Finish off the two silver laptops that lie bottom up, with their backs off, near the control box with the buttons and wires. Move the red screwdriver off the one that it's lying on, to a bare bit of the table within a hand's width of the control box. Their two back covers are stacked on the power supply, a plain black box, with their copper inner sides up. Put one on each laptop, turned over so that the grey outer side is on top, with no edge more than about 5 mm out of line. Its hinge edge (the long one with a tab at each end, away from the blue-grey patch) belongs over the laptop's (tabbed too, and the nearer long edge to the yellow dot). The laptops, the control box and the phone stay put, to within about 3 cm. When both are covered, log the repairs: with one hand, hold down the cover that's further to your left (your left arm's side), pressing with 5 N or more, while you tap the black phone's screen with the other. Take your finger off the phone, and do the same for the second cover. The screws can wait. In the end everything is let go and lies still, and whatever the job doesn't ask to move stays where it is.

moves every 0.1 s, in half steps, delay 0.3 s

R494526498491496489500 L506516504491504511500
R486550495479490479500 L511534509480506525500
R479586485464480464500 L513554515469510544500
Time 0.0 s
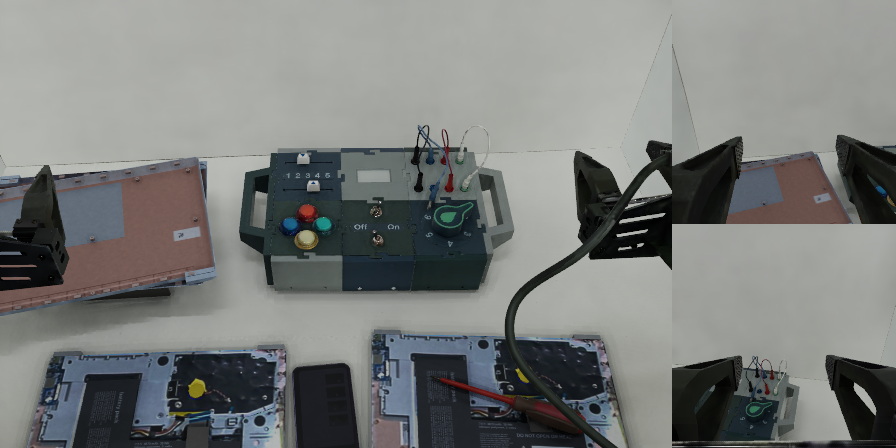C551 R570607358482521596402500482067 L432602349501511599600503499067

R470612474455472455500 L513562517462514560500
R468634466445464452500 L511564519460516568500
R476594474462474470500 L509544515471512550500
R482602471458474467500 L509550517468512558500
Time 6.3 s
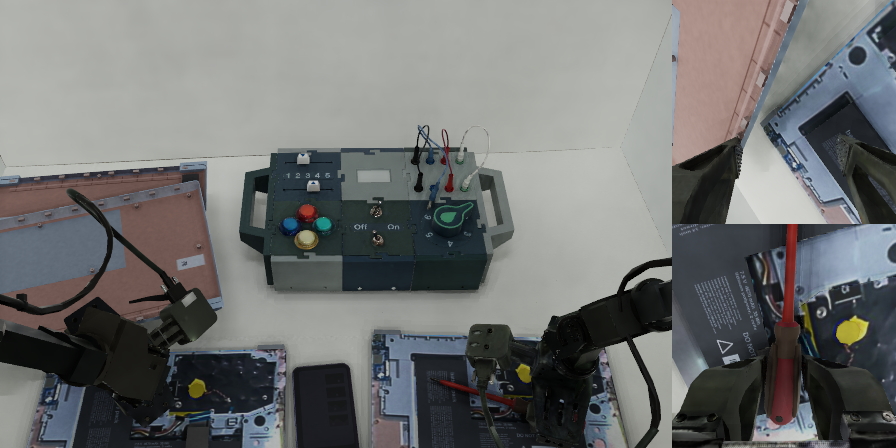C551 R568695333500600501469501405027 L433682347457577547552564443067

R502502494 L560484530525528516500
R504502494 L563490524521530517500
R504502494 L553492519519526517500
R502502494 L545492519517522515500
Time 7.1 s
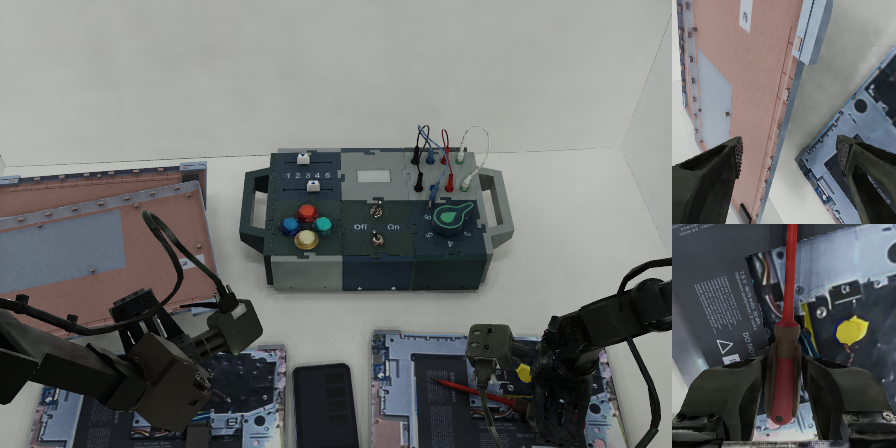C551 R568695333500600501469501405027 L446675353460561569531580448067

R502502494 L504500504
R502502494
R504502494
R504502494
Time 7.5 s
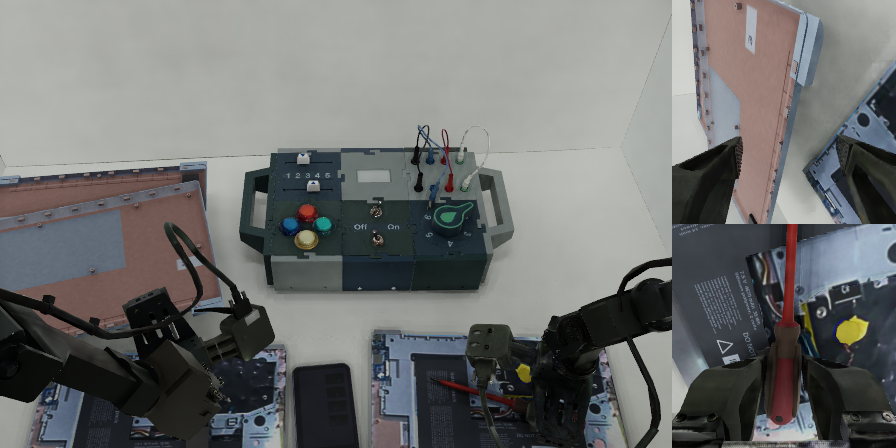C551 R568695333500600501469501405027 L449675354462557573527582450067

R502502494
R502502494
R502502494
R502502494
R504502494
R502502494
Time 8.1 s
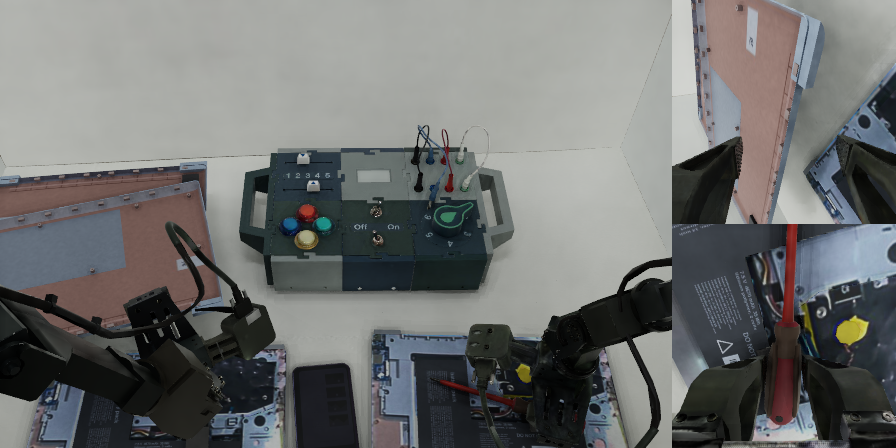C551 R568695333500600501469501405027 L449675354461556573527583450067

R502502494
R502490494 L500498502510500507495
R502478494 L498496506519498511495
R504452496 L499494510531500518500
R502432500 L501492514537500520500
R510436529500490500490 L499490514541500525500
R518448563502478500490 L499490514543498525500
R535470608502466500490 L493492520535498520500
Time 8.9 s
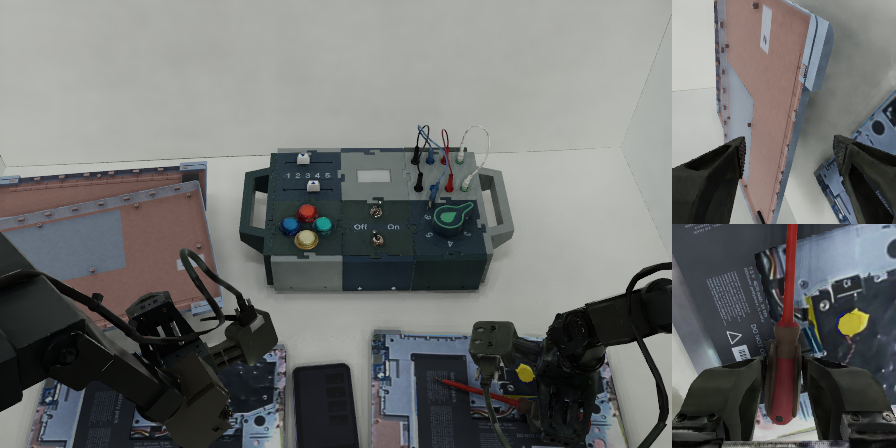C551 R569690332500600499469499405027 L449674355456544579522590462063

R545486637502460500490 L486496525525500516500
R557498652502456500490 L482496531521500513500
R562502656502454500490 L476498533519498511500
R560506652502454500490 L476498529517498509500
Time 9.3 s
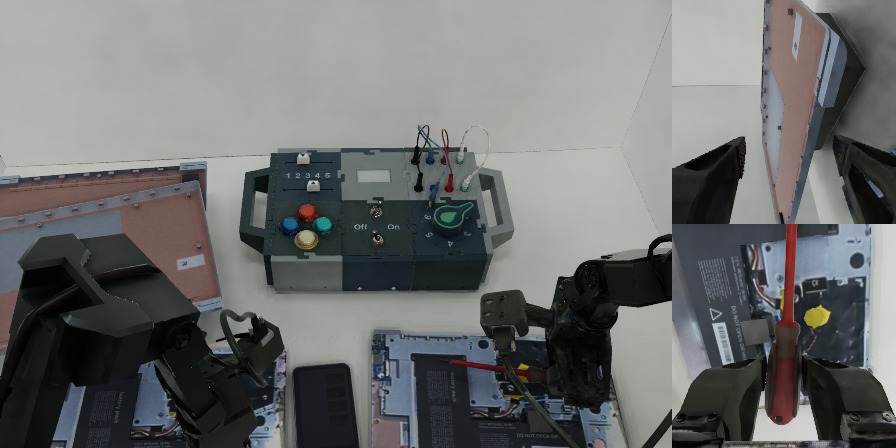C551 R573683342500600498487498401027 L449673358452518586510598484063

R557506648504458500490 L478498525516500507500
R541524619504468500490 L483498519512500507491
R528540594504478500490 L485498513508498504491
R514548559504488500490 L492496507504498502460
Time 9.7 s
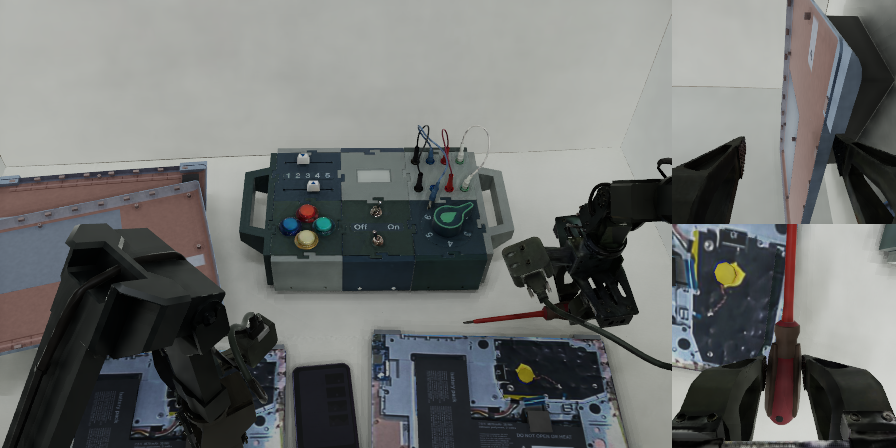C551 R583685367500600498518498402027 L446673363451505587503600496063

R508546535506496500490 L494496504502498500460
R505530522 L494496502500498500460
R503518518 L492498499500498500478
R503508516 L492498499500498500494
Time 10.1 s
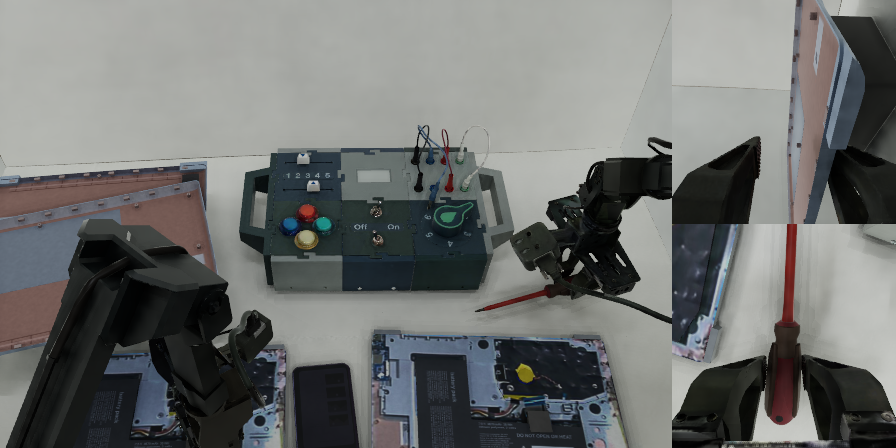C551 R587694379500600497531497405027 L445673365451500587501600500031

R505504516 L492496499
R505504516 L492496499
R505502516 L492496499
R505502514 L492496499
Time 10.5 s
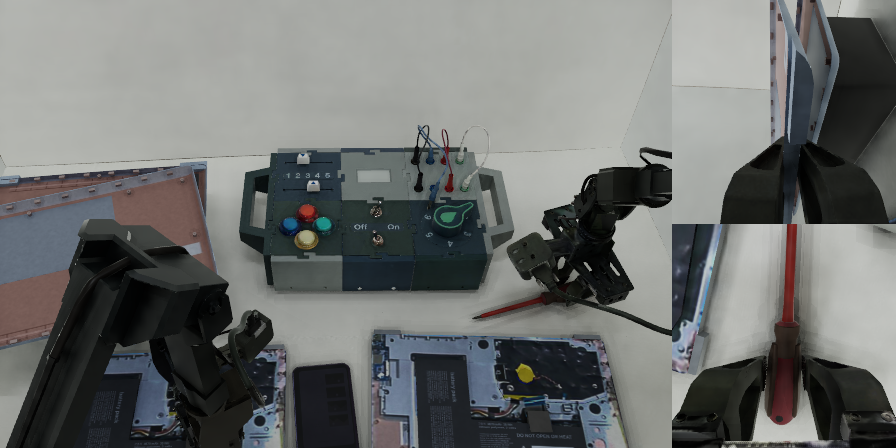C551 R587699380500600498531498405027 L445674365451501587501600500002

R505502514 L492496499
R503502514 L492496499
R503502514 L494496500
R505502514 L496496500
R505502514 L496496500
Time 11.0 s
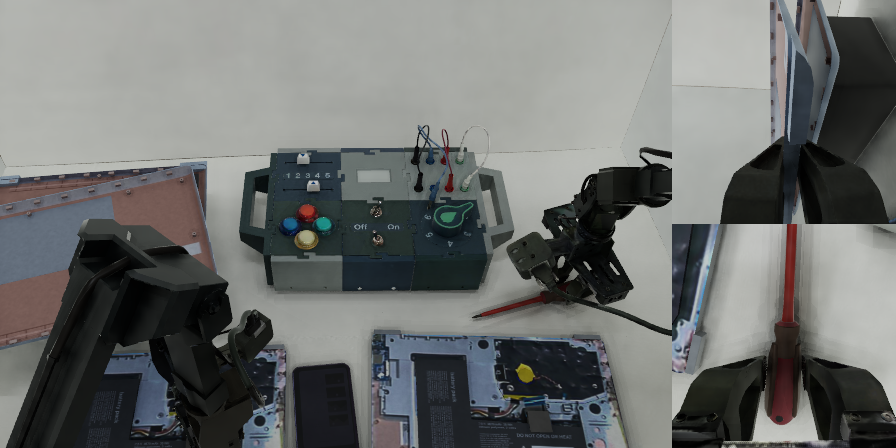C551 R587699380500600499531499405027 L445674366451501587501600500002

R505500514 L498496500
R503500512 L498496500
R503500514 L498496498
R505502514 L498496498
R505500514 L498496498
R505500512 L498496498
R503500512 L498496498
R503500514
R505498514504502500514 L500488500
R505498514504500500509 L500480500
R503498512504500500516 L500464500
R503490514504502500508 L502450500
